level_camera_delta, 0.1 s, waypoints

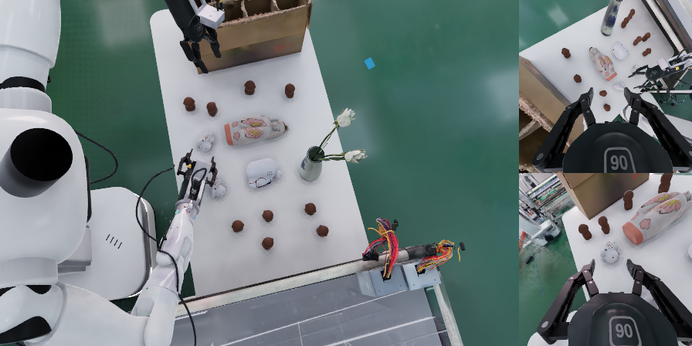R -198 1276 386, 7 53 84, 91 31 -27, 72. L -144 1046 601, 33 84 -43, -46 -25 -85, 69. Camera 1333, 0 97 24, 100 0 0

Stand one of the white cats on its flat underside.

R500505510501501500501 L500499500500499499501
